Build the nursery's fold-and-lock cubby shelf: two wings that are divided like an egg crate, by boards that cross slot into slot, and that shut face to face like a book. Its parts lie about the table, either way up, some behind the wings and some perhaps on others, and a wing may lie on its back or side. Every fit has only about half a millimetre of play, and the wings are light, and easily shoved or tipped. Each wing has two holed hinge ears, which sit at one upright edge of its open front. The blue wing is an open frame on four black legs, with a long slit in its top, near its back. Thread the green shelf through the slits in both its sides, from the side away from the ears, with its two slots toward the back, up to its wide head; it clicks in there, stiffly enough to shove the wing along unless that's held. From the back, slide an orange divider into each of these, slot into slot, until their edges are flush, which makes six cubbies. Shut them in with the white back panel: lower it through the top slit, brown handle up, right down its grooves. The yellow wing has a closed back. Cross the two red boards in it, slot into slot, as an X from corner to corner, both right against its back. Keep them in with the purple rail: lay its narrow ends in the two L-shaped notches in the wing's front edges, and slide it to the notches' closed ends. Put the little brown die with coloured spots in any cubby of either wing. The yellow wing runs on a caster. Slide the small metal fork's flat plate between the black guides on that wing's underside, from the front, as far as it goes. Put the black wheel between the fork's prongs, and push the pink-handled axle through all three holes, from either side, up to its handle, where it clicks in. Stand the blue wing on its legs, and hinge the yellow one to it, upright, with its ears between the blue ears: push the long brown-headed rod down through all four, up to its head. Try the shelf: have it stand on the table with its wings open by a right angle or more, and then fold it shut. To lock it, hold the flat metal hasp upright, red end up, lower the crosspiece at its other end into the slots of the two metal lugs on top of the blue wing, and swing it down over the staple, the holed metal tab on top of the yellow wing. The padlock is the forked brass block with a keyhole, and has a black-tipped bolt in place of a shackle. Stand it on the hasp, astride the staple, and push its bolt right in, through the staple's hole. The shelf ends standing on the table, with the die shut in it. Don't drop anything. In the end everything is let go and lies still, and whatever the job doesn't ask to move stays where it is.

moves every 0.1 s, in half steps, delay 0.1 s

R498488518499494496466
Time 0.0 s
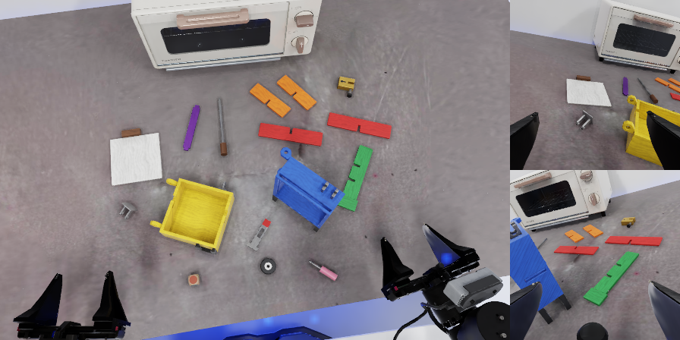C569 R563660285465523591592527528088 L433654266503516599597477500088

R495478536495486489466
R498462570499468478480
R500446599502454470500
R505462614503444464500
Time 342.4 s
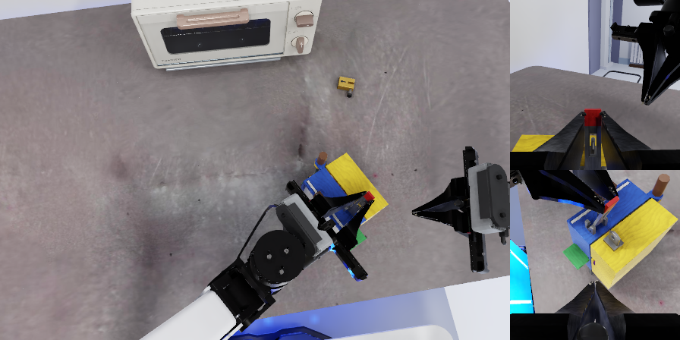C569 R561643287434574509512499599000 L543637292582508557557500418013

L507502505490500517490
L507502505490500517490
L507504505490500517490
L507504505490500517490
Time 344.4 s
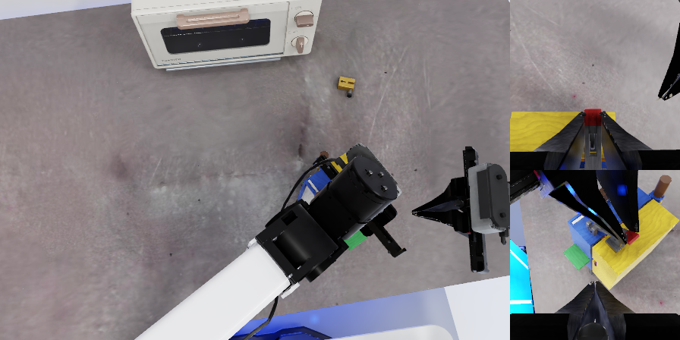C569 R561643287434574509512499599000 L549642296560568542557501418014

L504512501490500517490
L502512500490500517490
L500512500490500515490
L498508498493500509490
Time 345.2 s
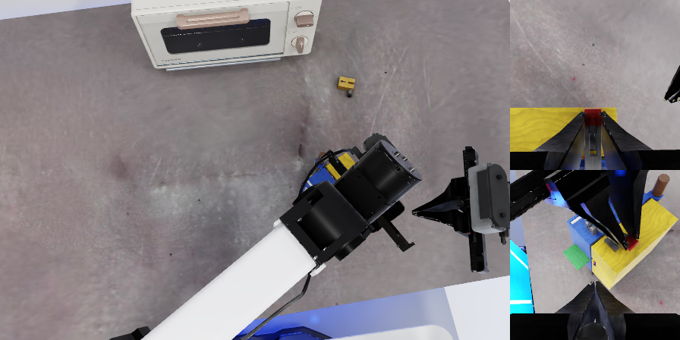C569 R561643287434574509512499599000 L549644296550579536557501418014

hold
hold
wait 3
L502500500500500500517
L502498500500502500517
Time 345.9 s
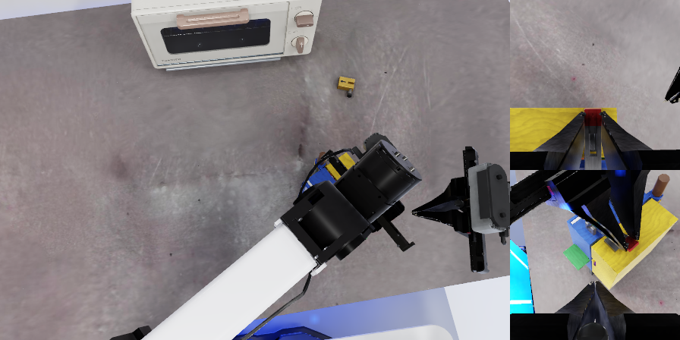C569 R561643287434574509512499599000 L550644296550579536557501418015

L500500500500500500512
hold
hold
L500496502
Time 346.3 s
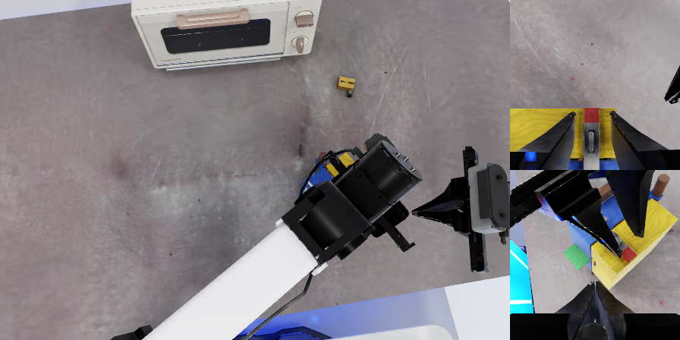C569 R561643287434574509512499599000 L550645296550579535557501417029

L500496502
L490484497
L483474490
L480472487
L482478487
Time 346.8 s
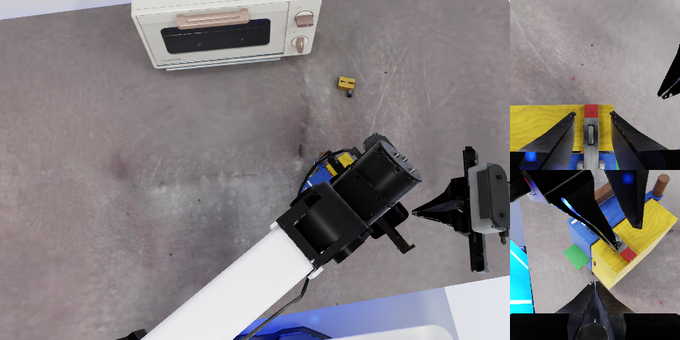C569 R561643287434574509512499599000 L548641295551578536557501418029

L487492492
L492500499
L496502499
L496502499
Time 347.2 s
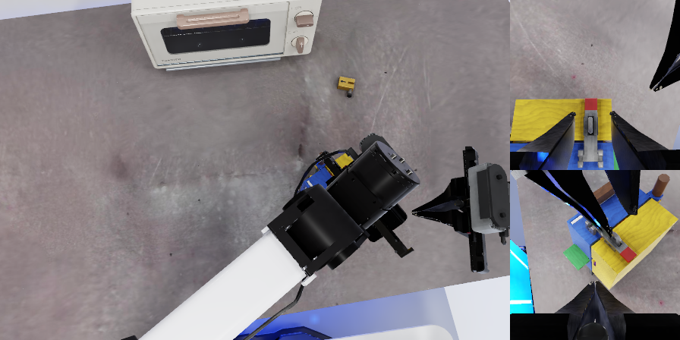C569 R561643287434574509512499599000 L547639294551578536557501418029

L496502501
L496502501
hold
hold
hold
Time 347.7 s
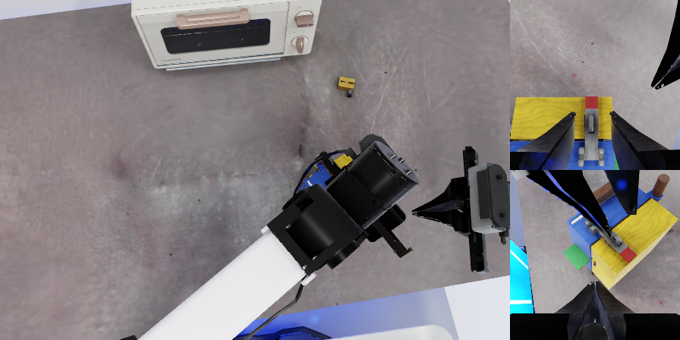C569 R561643287434574509512499599000 L546639294551578536557501418029

hold
R503490506505494493500 L485488492500496500500
R508480513510488487500 L472478484502494498500
R509488538518478472500 L439468473507486493500
R505502555521470463500 L414466466512482489500
R500520577528464455540 L398470466514478488500
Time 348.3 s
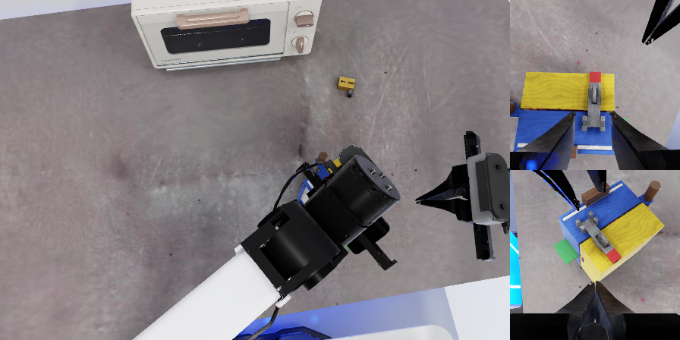C569 R561639292441580510502490599000 L537636288549578539560502420029

R500532587531464454540 L391476469514476486500
R497540594533464452540 L389486469514476488500
R497542598533464452527 L387488468514476488500
R494544604533464452513 L387492468514476488500
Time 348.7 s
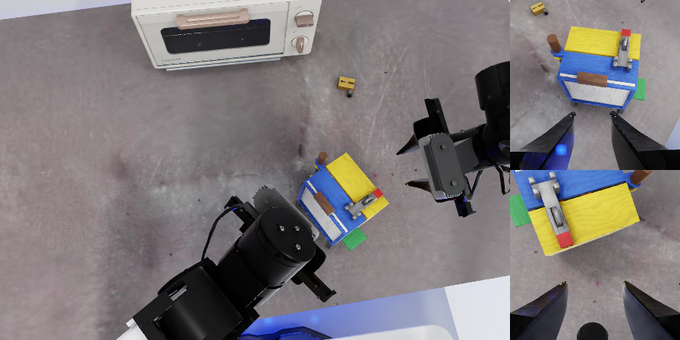C569 R560645308462592514473475593050 L514633280547571552571503430029

R493546606533464452500 L385494468514476488500
R491548608535464452500 L385496468514476488500
R491548610535464452500 L385496468514476488500
R491550612535464450500 L383500468514476490500
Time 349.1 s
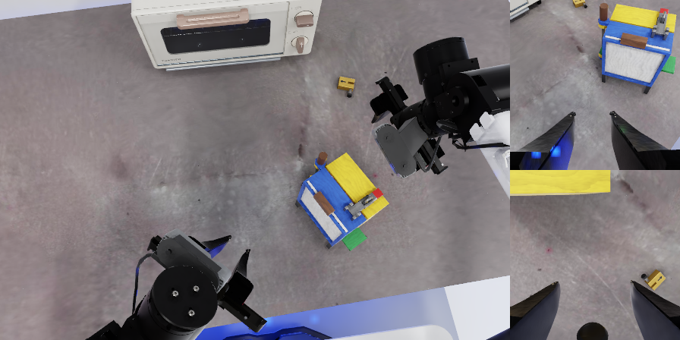C569 R558655328485595526444470577058 L491633272543564564581503442029

R491550612535462450500 L383502468512476489500
R491550610535462450500 L383508470512474489500
R493550612535462452500 L385516468512476489500
R491552612535464452500 L402526476511480491500
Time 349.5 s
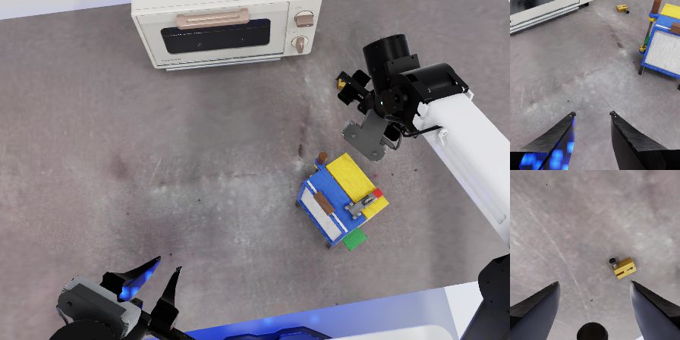C569 R555665348504590544419477554058 L467635266535555576591502458029

R491554610535464452500 L420530483511484493500
R495552596530468456500 L456528496509490495500
R499548583528472461500 L485520508509496495500
R504534559522482473500 L499506508506500497500
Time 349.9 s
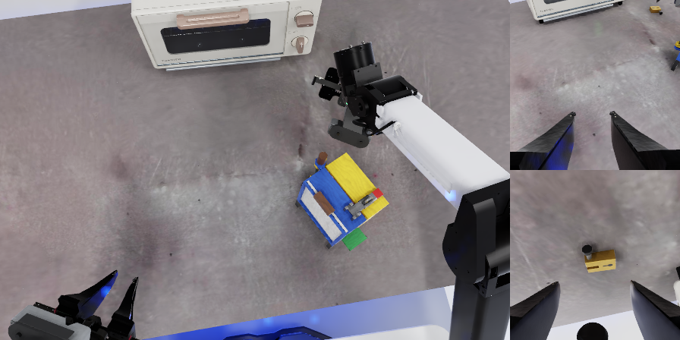C569 R553677366513578561405492530058 L453642264527551582595500469029

R504528541515488482500 L501494504506500497500
R505518521508496489500 L502490502
R507510509503500492500 L502492500
R508502503503502494500 L502492500
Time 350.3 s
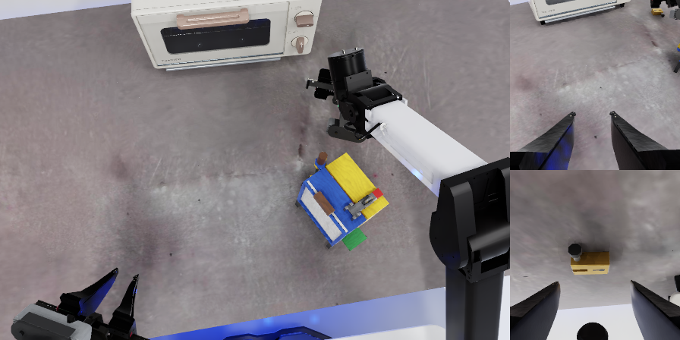C569 R552681372514572568402499522058 L453643265527549583595500469029

R508502503 L502494500
R508504503 L502494500
R508504501
R506506501
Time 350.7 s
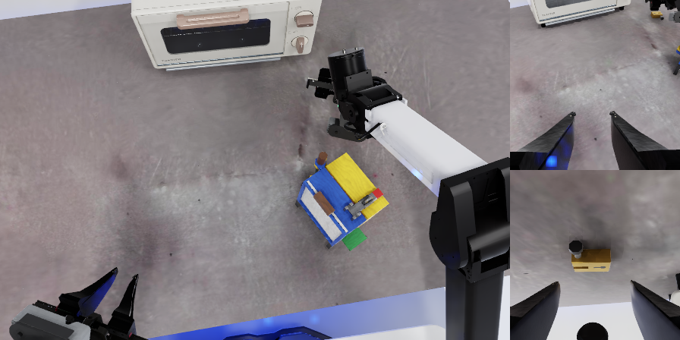C569 R553681373515571569402499522058 L453642265527548583595500469029

R504506499
R502504500
hold
hold
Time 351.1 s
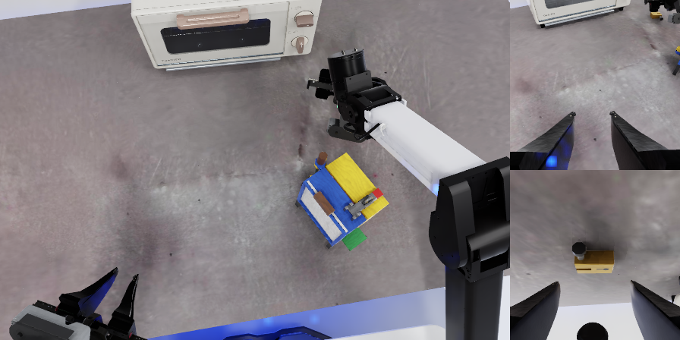C569 R553682373516571569403500522058 L453642265528548583595500469029

hold
R501510508
R504520515500498500500
R502518512
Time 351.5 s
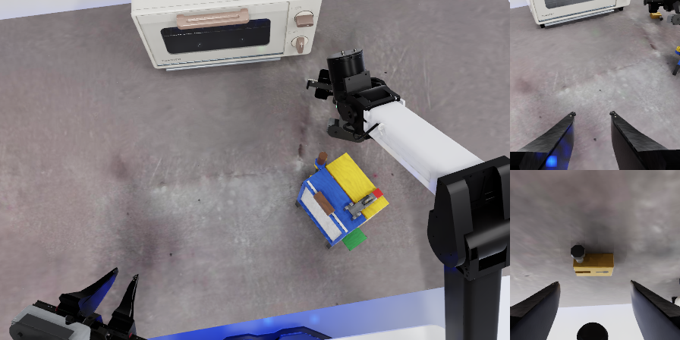C569 R553683373516571569402501522058 L453642265528548583595500469029

R502512512
R498508512
R497510510
R497508508
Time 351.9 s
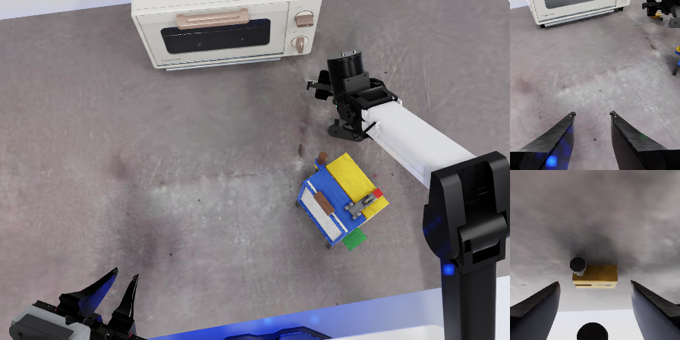C569 R554686375516571569402501522058 L453642265528548583595500469029

R497508508
R499508510
R499512510
R497506506
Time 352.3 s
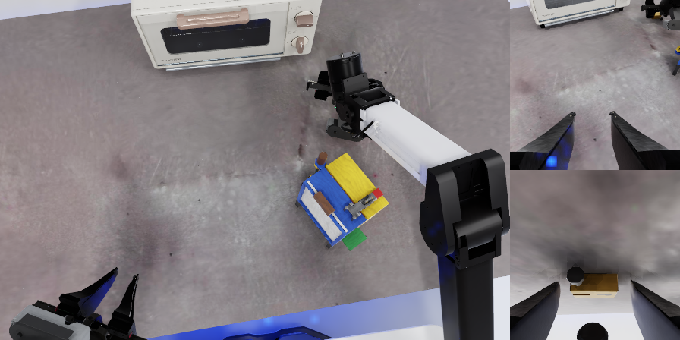C569 R554688376516571569402501522058 L453642265528548583595500469029

R497502504
R496502501
R496502499
R498502500500496502465
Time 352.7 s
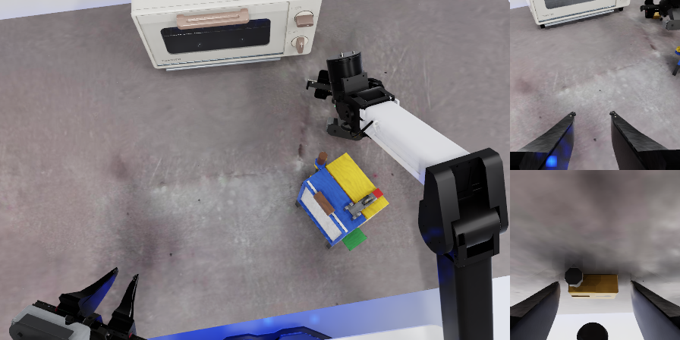C569 R554689377516570569402501522058 L453642265528548583595499469029

R498502500500496502465
R500502498500498500480
R498502498498500500489
R499502496498500500489
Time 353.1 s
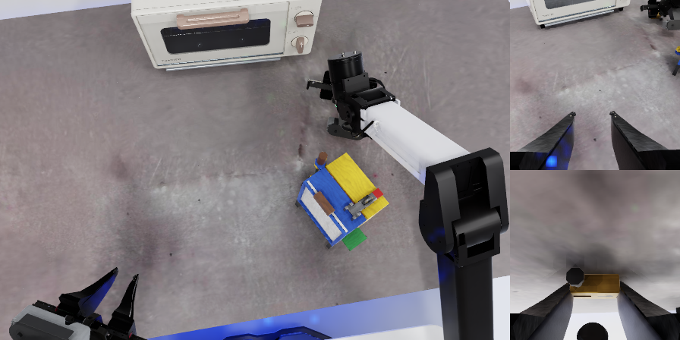C569 R554689377515570570402501521036 L453642265528548583595499469029

R501502496498500502488
hold
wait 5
R498484500 L506482499500506498500
R498464500499498504490 L512464498501510496500
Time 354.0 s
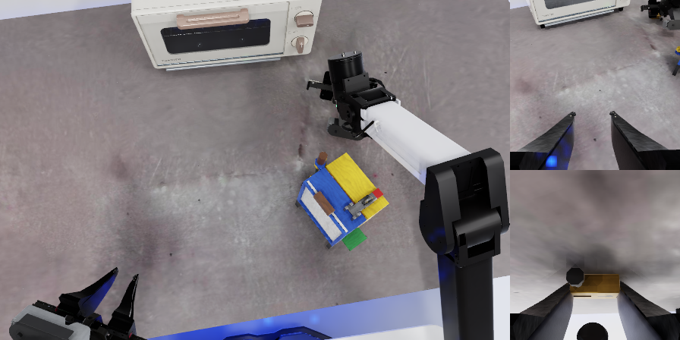C569 R554689377515571569402501521036 L453641265528547583595499468029

R492426485498492518490 L542452520501520492519
R487390474498488532490 L569450544499526490519
R480370455498486544490 L588452565504532488510
R472378438493482550490 L593454575506532487500
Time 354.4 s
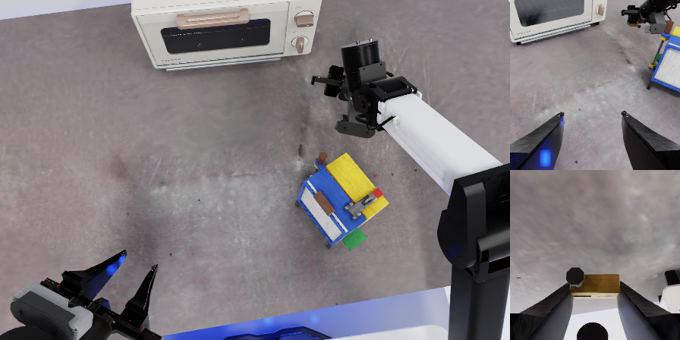C569 R552676371500576565402488515036 L462632270542545579590494456047

R464390422489480553490 L594462580506530489500
R461392418488478555490 L596464580506530489500
R461392416488478557490 L596468582506530489500
R461392414488478557490 L596470582504530486500
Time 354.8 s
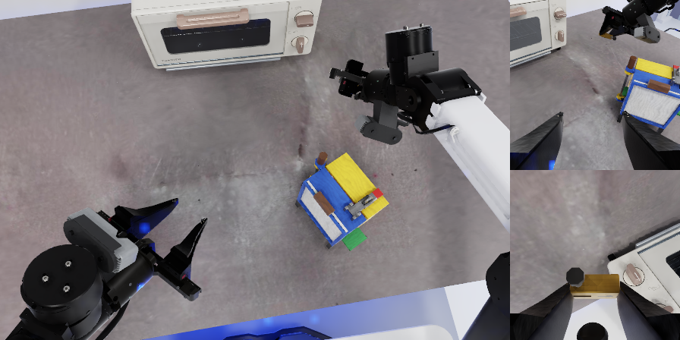C569 R546656355466576555410456506036 L480625286560539570579488439048

R460392412488478559490 L596472580504530488500
R456392409488476559490 L596474578504530488500
R450394410488476561490 L597480576504528488500
R446396410487476563490 L599484574504528488500
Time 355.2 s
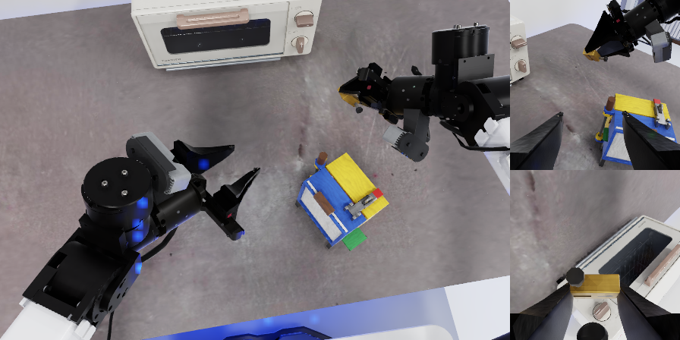C569 R538638337433562541432427501036 L499620303575533558565484425048

R444414424488478559490 L588492565501524490500
R444430440491478553490 L577502553501520492500
R454460467497486538490 L556508536499512496500
R458478486500490526490 L541512524498508498500
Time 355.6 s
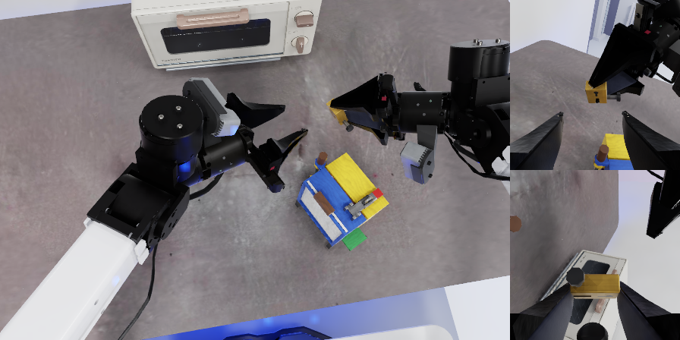C569 R529626323411539526461408504036 L515617315584526547552482417048

R476482501504496515490 L520512513
R490480503505498509490 L507514505
R497484504505500505490 L502512502
R497486504 L502512502
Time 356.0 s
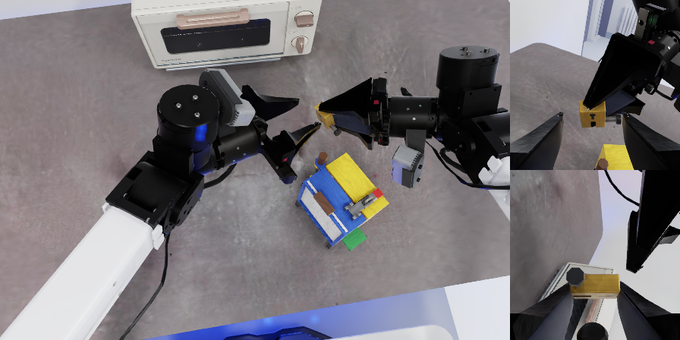C569 R524625322408532523468405504036 L519617317586525545550482415048

R497484504506500501490 L502512502
R499484504506500501490 L502512502
R500488502 L502510502
R500492502 L502506502
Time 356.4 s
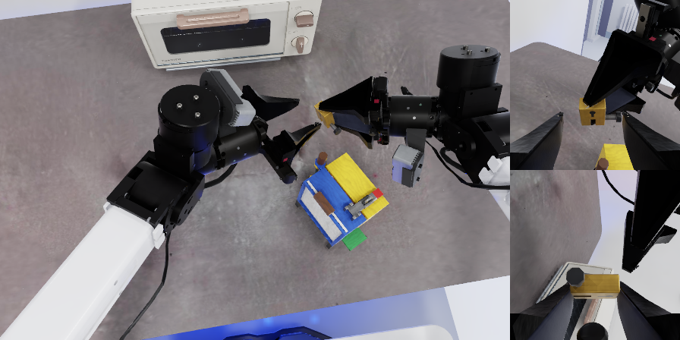C569 R524625322408531523469405504036 L519618317586526545550481415048

R500492500 L500504500
R500494500
hold
hold
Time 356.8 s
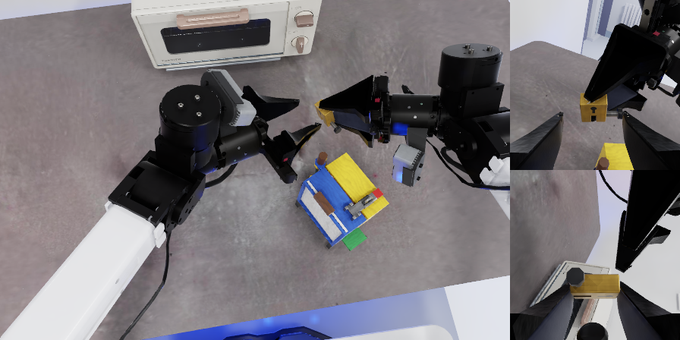C569 R524624322408531524469405502036 L519618317586526545550481415048

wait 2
L513506506
L523506511
L523506511
L516504512502500498500
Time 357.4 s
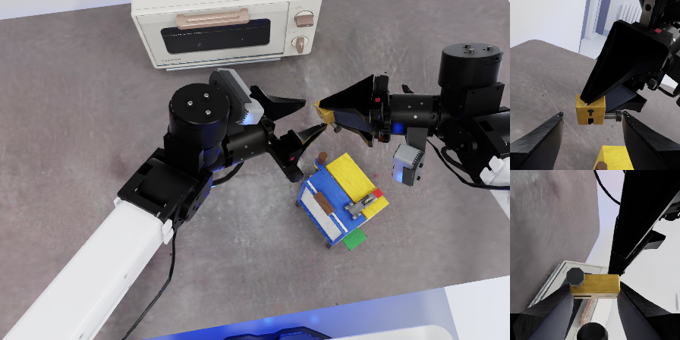C569 R524623322408530524469405502036 L522620318586526543549480415048

L514502512
L514502512
L511498508
L509498509
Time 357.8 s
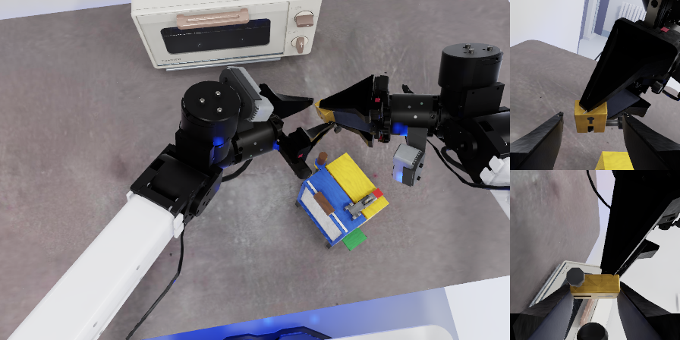C569 R524623322408531524469405502036 L525621319587526543548480415048

L511498512
L513502512
L509500509
L503498506
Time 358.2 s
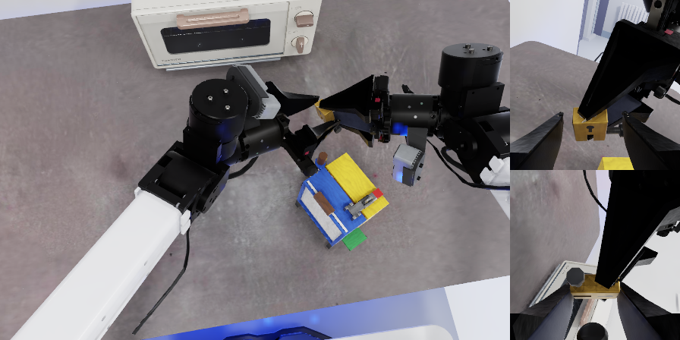C569 R524623322408531524469405502036 L527621320587526543548480414048

L501498504
L499498504500498500465
L499498504500498500465
L499500504500498500479
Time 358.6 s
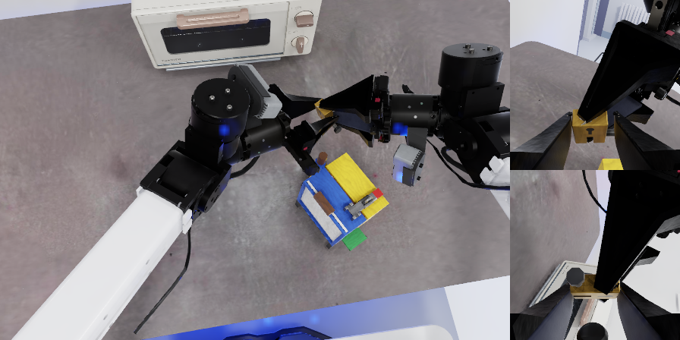C569 R524623322408531524469405502036 L527621320587526543548480415030

L502500502500500500488
L502500502500500500488
L500500500500500500488
hold
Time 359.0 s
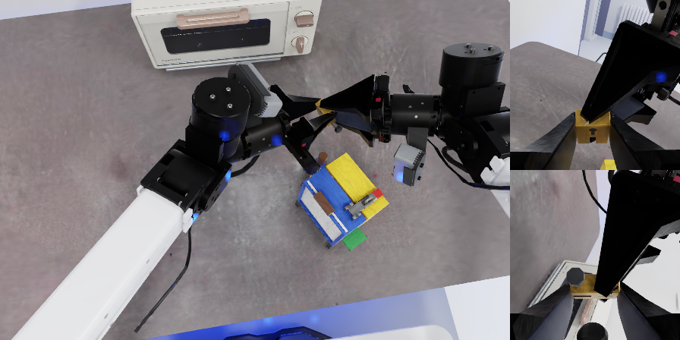C569 R525623322408531524469405502036 L527621321586525543549481415026

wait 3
R498502500500500500517
R498502500500500500517
R500502500500500500512
L500496500
